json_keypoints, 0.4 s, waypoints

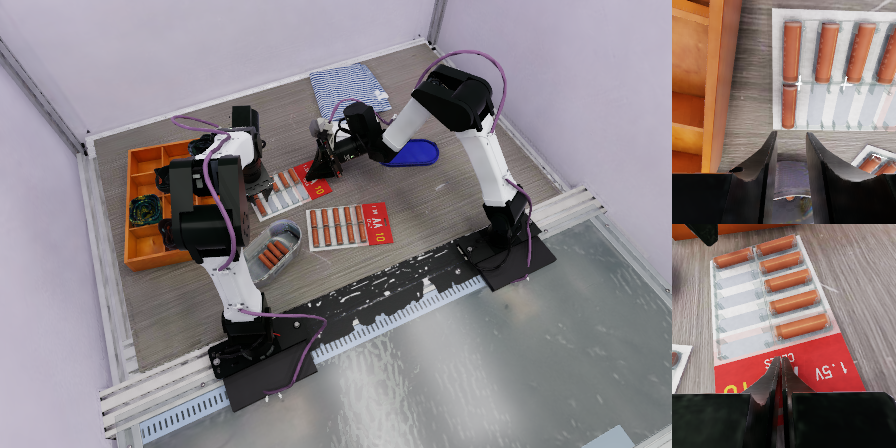R 363 39 21, 13 96 -25, 98 -17 -13, 0. L 328 189 59, 33 1 -94, 9 -100 2, 23. Camera -265 248 873, 47 -21 -86, -42 -91 0
{"right": {"points": [347.0, -75.8, 51.1, 352.8, 40.9, 21.9, 372.4, 37.5, 19.4]}, "left": {"points": [288.2, 188.0, 171.8, 330.2, 167.9, 59.2, 326.2, 210.3, 58.2]}}

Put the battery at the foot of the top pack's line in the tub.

{"right": {"points": [337.0, -82.5, 33.0, 341.8, 32.1, -3.6, 361.0, 28.3, -7.6]}, "left": {"points": [299.9, 188.5, 163.6, 338.9, 165.9, 50.4, 336.7, 208.1, 49.1]}}
